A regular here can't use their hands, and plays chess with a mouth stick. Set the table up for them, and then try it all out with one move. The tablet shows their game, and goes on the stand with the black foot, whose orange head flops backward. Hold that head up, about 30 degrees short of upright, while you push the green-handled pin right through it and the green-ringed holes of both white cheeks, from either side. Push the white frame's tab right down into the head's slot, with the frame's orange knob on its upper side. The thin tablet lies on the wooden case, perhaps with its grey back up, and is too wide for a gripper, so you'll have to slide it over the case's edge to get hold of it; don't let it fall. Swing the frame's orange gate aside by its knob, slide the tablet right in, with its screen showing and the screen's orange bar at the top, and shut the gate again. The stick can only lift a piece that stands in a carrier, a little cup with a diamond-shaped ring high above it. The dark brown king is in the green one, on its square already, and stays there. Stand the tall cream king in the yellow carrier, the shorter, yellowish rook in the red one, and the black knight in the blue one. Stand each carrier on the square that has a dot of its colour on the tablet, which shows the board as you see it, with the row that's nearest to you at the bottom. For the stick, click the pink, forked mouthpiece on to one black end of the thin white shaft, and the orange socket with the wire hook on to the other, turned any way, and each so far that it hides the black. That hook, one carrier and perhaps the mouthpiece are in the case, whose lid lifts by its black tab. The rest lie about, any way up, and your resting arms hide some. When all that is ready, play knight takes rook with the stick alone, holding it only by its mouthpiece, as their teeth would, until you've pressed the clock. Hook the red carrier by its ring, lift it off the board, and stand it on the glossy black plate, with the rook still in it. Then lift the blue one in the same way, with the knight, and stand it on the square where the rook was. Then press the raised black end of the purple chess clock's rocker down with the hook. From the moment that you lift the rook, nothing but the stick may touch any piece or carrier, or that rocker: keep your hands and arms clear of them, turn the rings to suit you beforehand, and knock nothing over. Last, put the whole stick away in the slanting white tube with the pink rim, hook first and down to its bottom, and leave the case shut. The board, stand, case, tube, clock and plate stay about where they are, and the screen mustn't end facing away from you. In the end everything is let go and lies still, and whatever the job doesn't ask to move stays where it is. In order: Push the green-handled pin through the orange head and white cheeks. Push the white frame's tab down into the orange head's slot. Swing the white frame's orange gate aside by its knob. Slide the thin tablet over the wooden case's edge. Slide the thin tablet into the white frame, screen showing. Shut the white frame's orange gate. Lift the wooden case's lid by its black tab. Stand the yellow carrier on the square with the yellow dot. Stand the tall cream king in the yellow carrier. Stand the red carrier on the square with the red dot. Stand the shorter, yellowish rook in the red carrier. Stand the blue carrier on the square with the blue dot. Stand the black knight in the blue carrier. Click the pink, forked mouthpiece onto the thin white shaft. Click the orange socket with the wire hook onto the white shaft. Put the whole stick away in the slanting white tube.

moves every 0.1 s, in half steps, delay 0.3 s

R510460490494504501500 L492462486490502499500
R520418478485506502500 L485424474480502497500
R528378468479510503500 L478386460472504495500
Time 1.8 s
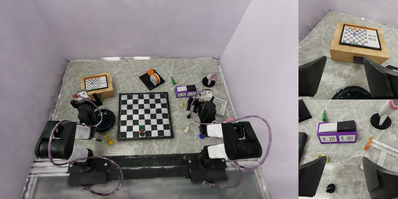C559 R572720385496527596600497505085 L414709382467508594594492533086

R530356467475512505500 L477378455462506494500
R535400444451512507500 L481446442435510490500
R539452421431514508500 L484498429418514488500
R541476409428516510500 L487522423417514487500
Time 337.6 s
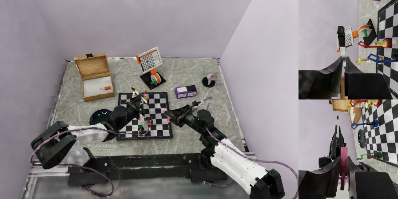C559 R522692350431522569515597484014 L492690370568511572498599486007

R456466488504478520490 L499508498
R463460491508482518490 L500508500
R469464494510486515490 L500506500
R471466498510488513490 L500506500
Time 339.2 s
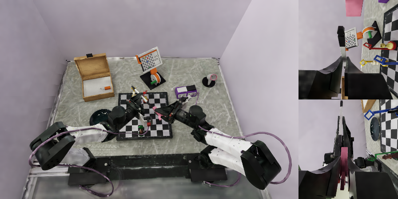C559 R509688351418511556503599485014 L492687370569507572501599489007

R500504500
R502506499
R503506501
R502506499
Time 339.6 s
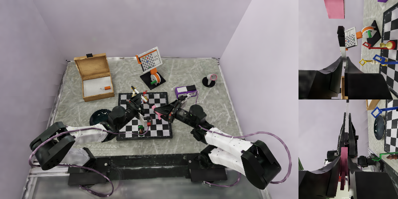C559 R508685350416508554501599487014 L492688370568508573501599489007

R500506500
R502506499
R502506499
R501506502
R500504500
R500504500
L500496500
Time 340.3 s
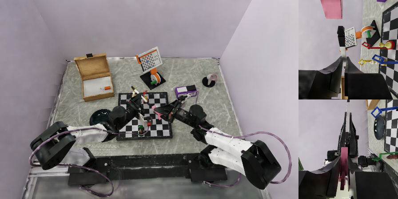C559 R508685350416508554501599487014 L492688370568508573500599488007

hold
hold
R497502502
R491502505499500503490
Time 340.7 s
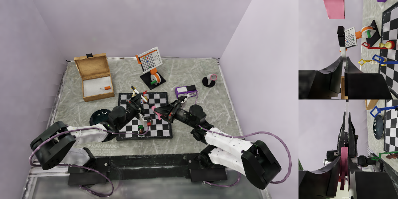C559 R508686350416509554502599486014 L492688370568508573500599488007

R486502508498500505490
R484500513498502505490
R491492512501504506490
R496482509504504507490
R499478510507504508490
R499480507506502506490
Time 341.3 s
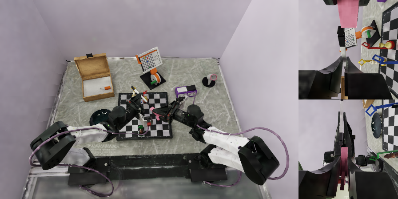C559 R506688350416512552502598482014 L492688370568508573500599488007

R499482507507502505490
R499484507507502505490
R499486507506502503490
R499490507
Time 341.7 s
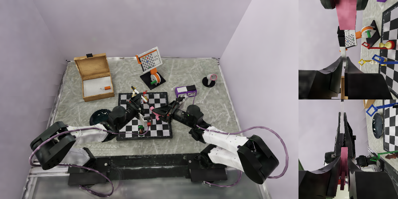C559 R506688351416511553501598482014 L492688370568508573500599488007

R500494504
R500496504
hold
hold
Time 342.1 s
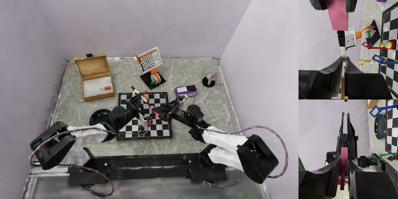C559 R506686351416508553499599484014 L492688370568508573500599488007

hold
hold
R500504500
R500506500
R500506500
R502504499
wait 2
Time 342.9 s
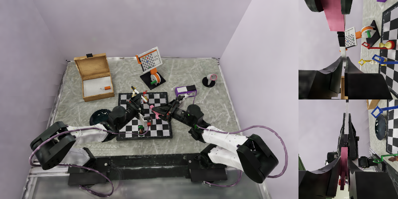C559 R505686351416508554499599485014 L492688370568508573500599488007

hold
R499502503
R495502507
R493502516502502499490
R491504521
R489498525
R485500527
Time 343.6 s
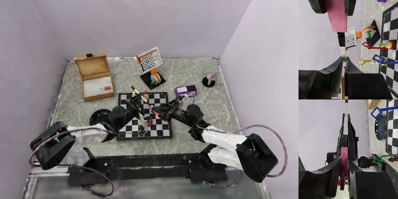C559 R505687352416508554499599484014 L492688370568508573501599488007

R484502525
R482502526
R487502526502502499490 L510494494502506499494
R488502527502504499490 L518494488502510499494
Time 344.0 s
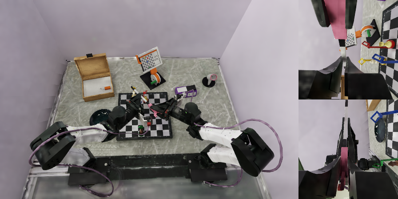C559 R503687355416508554500599485014 L491688370568509573500599488007

R496500525502508499490 L524492482501516497494
R499500523499510498490 L531490478503518496494
R503500521499510498490 L531490478503518496494
R503502519499510498490 L526490481503516496494
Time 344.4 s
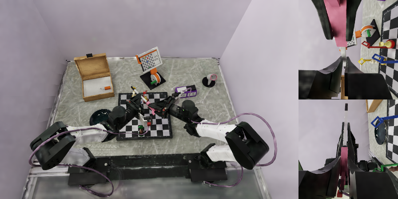C559 R501687358416508554500599485014 L491688370568509573500599488007

R503502519499510498490 L526490481503516496494
R503502519499510498490 L526490481503516496494
R503500519499510498490 L526490481503516496494
R502502515499508498490 L522492486501512497494
R500500512499506498490 L515492490502510499494
R498500508 L510494494502506499494
R499500507499504498490 L507494496
R499500507 L503496498502502499494
R500500504499502498490 L499498503500500500494
R500500504
R500500504
R500500504
R500500504
R500502504
hold
R501504502
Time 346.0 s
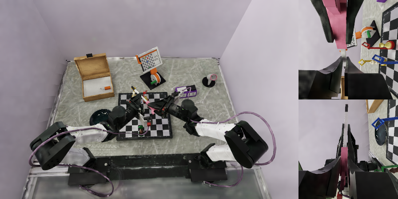C559 R500687358416508554500599485014 L492688370569508572500599488007

hold
hold
R501504502
R501504502
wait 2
R500502500 L500500500
hold
L500500500500500500520
L500500500500500500520
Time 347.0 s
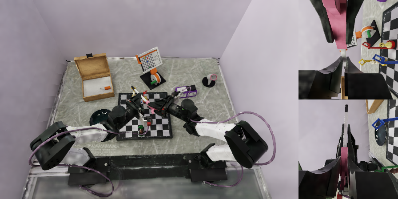C559 R500687359416508554500599485014 L492688370568509573500599488007

L500500500500500500518
R496494489501492502490 L491502505500494500500
R493492483502488503490 L487506510498490501500
R493492483502488503490 L487506510498490501500
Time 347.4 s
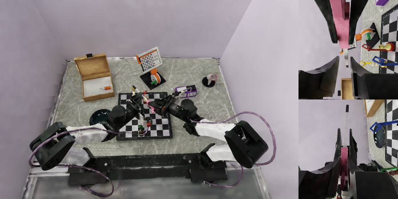C559 R501688360419510558501599484014 L493688369571508570500599488025

R494492485504490503490 L486506508498490501500
R496492489504492503490 L488506507498492501500
R496492493504494503490 L491506505498494501500
R498492497 L495506503
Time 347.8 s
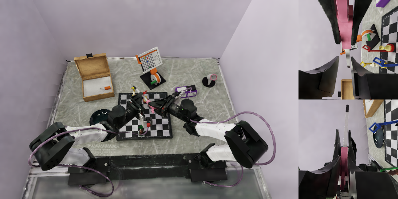C559 R501688360418510557501599484014 L493687369571508570501599488026

R499494498 L497506502
L498506501
L500506500
L500504500
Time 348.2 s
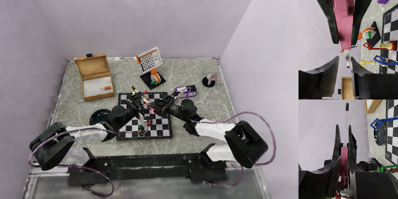C559 R500688358416509554501599485014 L492687370569508572501599488026

L500506500
L500506500
L502506499
L502504499
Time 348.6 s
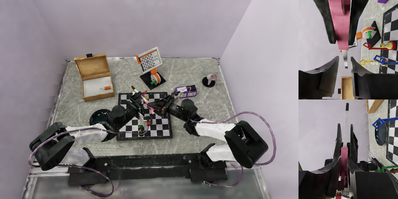C559 R500687358416508554500599486014 L492687370569508572501599488026

L502504499
L500504500
L500504500
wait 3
L484500479
L468498458
L442502452496500505500
L424506453490500508500
L421528489476498518500
L424556519464498529500
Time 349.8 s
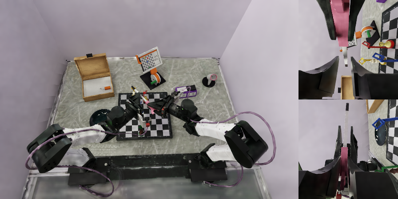C559 R500687358416508554500599486014 L490687367569508572501599488026

L431582541451498536500
L442580544446504535500
L449566540446508530500
L450562537446510526500
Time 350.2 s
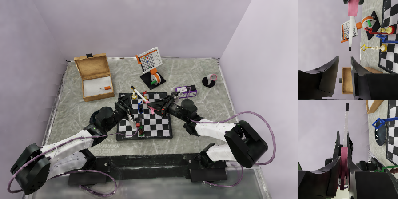C559 R500687358416508554500599486014 L477685367565515574498598482026

L451562532444510519506
L451562527444510515506
L452558524443510509506
L452554524443508504500
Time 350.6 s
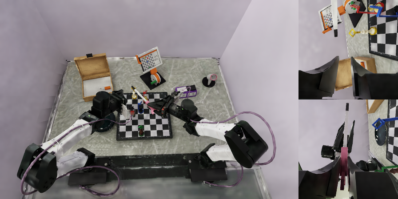C559 R500687358416508554500599486014 L466692377558541570487590458027

L453548522444506499500
L453548519444506494500
L454546516446504489500
L456542515446502484500
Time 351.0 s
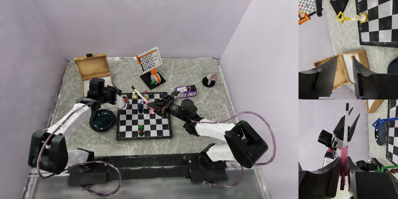C559 R500687358416508554500599486014 L456699386554560559485575436033

L459540513447500479500
L461536512448498476500
L463534511450496471500
L464532509450494468500
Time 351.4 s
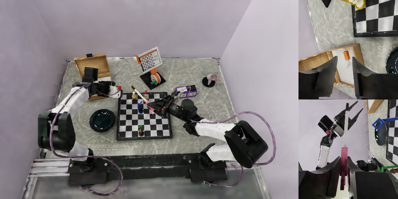C559 R500687358416508554500599486014 L447705394553571545491558419033

L465530508451492465500
L469526506455492463500
L485516494465496469500
L490512490466494468500
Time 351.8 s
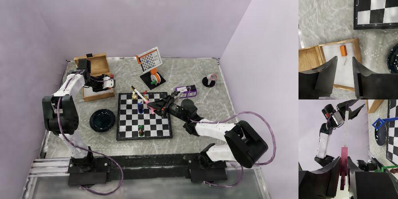C559 R500687358416508554500599486014 L438710402557575534502540408033

L495506487469494469500
L492504498471492468500
L495506491476494472500
L499506487477494474500
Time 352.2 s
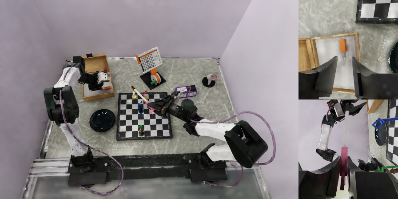C559 R500687358416508554500599486014 L432714406563573526511525404033

L503500485479496475500
L504496491482494476500
L500498491482494476500
L499500489480494477500
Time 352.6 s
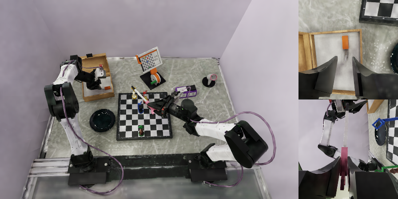C559 R500687358416508554500599486014 L428716408567571523516516403033

L500500491480494477500
L501498490483494477500
L506496485484496479500
L508494482488498482500
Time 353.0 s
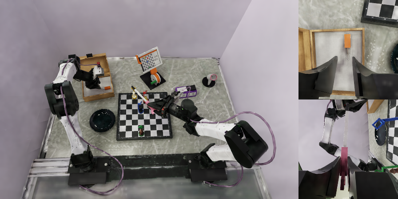C559 R500687358416508554500599486014 L426717410569569522520511403033

L512490484490498483500
L514492483491498484500
L512492484491498484500
L512492484494500485500
